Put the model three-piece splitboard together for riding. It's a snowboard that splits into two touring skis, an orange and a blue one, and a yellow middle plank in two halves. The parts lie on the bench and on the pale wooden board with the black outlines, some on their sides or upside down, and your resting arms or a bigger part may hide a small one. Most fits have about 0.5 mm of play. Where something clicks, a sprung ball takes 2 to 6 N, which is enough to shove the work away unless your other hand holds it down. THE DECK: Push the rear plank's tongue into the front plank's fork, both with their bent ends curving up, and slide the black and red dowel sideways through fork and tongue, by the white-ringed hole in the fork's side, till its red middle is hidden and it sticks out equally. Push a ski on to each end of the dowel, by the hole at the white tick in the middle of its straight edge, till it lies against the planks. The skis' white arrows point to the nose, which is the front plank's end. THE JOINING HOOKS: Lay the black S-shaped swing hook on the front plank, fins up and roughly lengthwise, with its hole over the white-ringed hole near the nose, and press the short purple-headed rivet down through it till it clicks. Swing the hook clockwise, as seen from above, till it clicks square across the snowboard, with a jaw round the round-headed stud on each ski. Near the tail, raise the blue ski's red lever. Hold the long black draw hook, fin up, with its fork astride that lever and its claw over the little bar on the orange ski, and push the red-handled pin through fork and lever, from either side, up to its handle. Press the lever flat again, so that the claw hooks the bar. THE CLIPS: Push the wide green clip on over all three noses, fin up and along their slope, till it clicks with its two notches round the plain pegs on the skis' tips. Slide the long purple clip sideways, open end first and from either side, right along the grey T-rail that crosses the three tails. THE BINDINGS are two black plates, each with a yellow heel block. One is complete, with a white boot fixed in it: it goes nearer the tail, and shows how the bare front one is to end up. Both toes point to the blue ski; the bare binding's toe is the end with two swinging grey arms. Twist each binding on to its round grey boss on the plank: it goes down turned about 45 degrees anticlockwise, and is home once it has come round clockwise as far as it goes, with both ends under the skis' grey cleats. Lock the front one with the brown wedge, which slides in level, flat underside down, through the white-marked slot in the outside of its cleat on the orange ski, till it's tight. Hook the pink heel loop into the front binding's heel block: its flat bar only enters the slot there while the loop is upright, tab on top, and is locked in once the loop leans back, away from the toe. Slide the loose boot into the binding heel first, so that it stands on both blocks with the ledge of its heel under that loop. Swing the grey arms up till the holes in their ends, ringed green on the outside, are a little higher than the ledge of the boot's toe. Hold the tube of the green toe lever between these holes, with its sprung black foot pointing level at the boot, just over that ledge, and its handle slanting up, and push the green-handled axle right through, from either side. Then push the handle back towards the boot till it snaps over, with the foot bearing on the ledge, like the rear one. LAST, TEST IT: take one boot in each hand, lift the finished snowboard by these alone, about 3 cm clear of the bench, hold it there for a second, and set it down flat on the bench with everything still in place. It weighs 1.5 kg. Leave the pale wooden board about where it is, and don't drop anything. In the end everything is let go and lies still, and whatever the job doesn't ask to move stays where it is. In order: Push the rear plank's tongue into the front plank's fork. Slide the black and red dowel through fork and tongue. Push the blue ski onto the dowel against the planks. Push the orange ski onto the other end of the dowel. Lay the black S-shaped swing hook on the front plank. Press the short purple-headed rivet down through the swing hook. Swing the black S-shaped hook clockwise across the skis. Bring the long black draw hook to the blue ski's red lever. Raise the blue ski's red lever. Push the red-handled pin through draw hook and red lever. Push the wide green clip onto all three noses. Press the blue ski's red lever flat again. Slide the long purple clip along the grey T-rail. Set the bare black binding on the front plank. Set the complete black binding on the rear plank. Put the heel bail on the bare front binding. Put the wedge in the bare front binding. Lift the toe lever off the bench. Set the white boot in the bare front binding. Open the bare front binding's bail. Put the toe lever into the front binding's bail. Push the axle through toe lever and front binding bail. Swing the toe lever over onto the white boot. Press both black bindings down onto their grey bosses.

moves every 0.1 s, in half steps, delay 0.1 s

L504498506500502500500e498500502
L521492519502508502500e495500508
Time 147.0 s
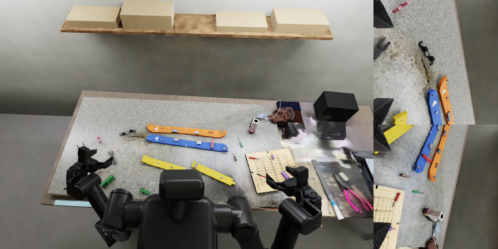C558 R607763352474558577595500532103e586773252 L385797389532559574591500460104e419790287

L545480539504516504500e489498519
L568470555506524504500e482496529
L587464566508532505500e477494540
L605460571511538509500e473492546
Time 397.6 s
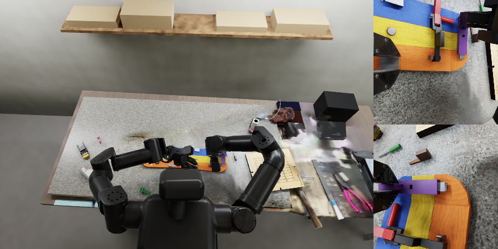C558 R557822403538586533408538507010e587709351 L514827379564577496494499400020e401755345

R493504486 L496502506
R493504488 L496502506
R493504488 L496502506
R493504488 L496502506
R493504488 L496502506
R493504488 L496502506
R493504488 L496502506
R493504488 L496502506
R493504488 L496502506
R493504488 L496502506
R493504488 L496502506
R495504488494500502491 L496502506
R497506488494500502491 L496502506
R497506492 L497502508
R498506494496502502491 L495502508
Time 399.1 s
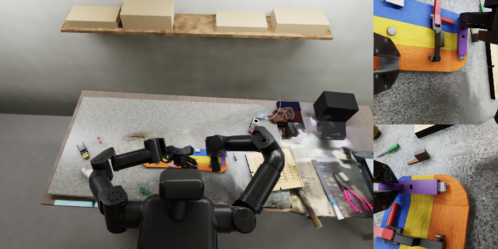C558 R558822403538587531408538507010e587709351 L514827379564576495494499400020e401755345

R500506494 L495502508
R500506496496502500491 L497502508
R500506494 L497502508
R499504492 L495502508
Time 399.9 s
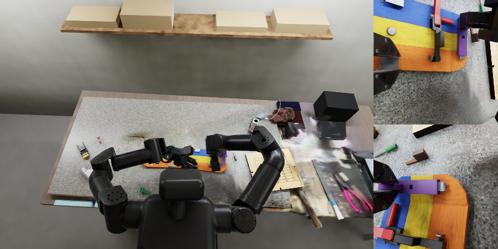C558 R558823402538588529408538508010e587709351 L514827379564576495494499400020e401755345

R497506486 L495502508
R497506486 L495502508
R497506484 L497502508
R497506484 L497502508
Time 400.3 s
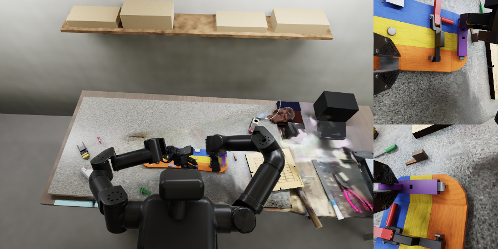C558 R558822402538587530408538508010e588709350 L514827379564576495494499400020e401755345

R497506484 L495502508
R497506484 L495502508
R497506482 L495502508
R497506482 L497502508
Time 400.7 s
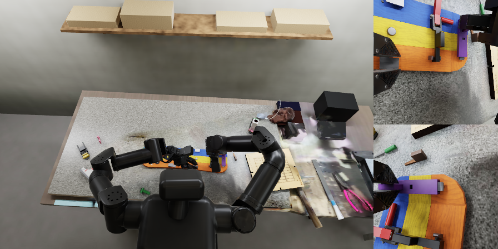C558 R558822401538587530408538508010e588709350 L514827379564576495494499400020e401755345

R497506484 L495502508
R497506486 L495502510
R497506486 L495502510
R497506486 L495502510
R497506488 L495502510
R497506488 L495502510
R497506488 L495502510
R497506488 L495502510
R497506488 L495502510
R497506488 L495502510
R497506488 L495502510
R497506488 L495502510
R497506488 L495502510
R497506488 L495506510
R497506488 L493510509
R497506488 L493510509
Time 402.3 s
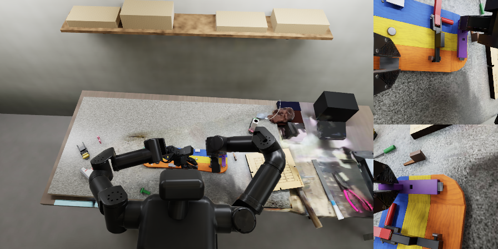C558 R558822401538587530408538508010e588709350 L514827379564576495494499400020e401755345

R497506488496502500491 L493514509
R497506488 L493516509
R497506488 L491518509
R495506490 L489518509
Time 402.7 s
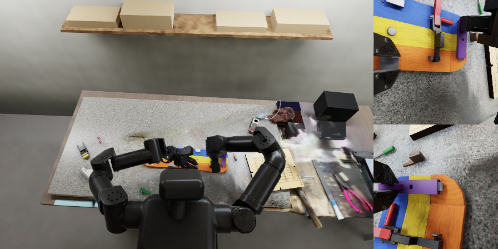C558 R558822400539587529408538509010e588709350 L515827379565576495493499400020e400755345

R495506490 L489518509
R495506490498502500491 L489518509
R495506488 L489518509
R495506486 L488518507
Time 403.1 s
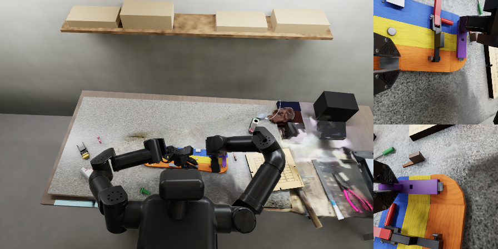C558 R559822400540587529408539510010e588709350 L515827379565575495493499400020e400755345

R493506484 L488518507
R493506482 L489518509
R493506480 L489518509
R493508480 L489518509
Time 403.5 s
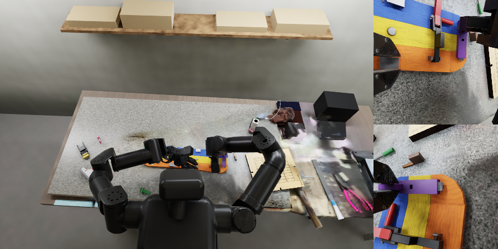C558 R559822400540587529408539511010e589709350 L515827379565575495493499400020e400755345

R492508478 L487518509
R490508479 L487518509
R490508479494498502491 L487518509
R490508477494498502491 L487518509
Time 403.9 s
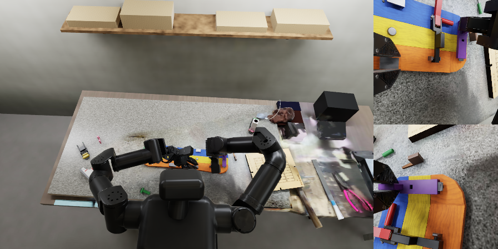C558 R559822400540587530408539511010e589709350 L515827379566575495493499400020e401755345

R490508475494498502491 L487518509
R490508477494498500491 L487518509500496506490
R488508479494498500491 L487518509500496506490
R488508479494498502491 L487518511500496506490
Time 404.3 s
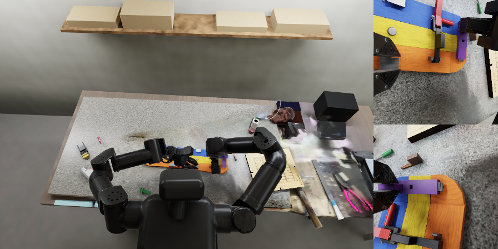C558 R559822399540587530409539511010e589709349 L515827379565575495493499400021e401755345

R488510479494498502491 L487518511
R489510481494498502491 L485516511
R489510481494498502491 L485516511
R489510481494498502491 L485518511
R489510481494498502491 L485518511
R489510481494498502491 L485516511
R489510481494498502491 L485516511
R489510481494498502491 L485516511
R489510481494498502491 L485518511
R489510481494498502491 L485518511
R489510481494498502491 L485516511
R495504490498498500491 L488514505502498504490
R500500500500500500491 L492514497500498502490
L492514499
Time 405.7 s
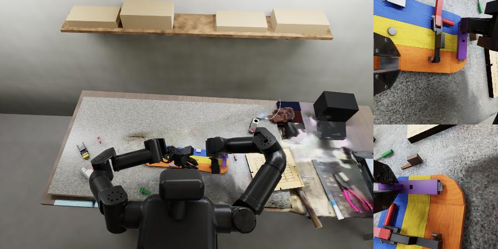C558 R559822399541587530409539511010e589709349 L515827379565576495493499400021e401755345

R500500498500500500517 L490514499
R500500498500500500517 L490514499
R498500498500500500514 L490514499
R500500502500500500505 L490514499
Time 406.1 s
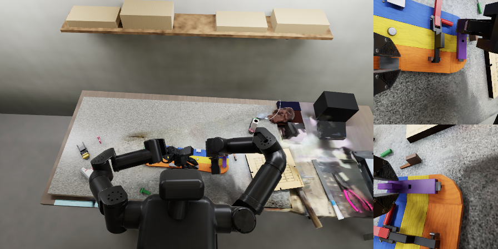C558 R559822398540587529409539511022e589709350 L515827379566575495493499400021e401755345

L490514499
L490514499
R500498504 L490514499
R500498504 L490514499
R503498512492504503500 L490514499
R503496520484506505500 L490514499
R502492526492506503500 L490514499
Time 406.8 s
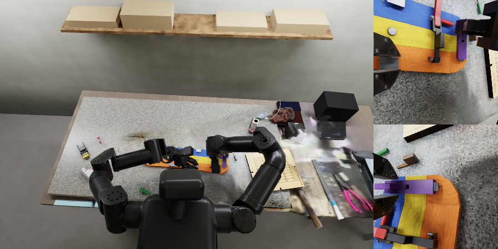C558 R559823398540589524408538510025e588709350 L515827379566575495493499400021e401755345

R502492524492506503500 L490514499
R501496516488504503500 L490514499
R504494522490504503500 L490514499
R501498518490506503500 L490514499
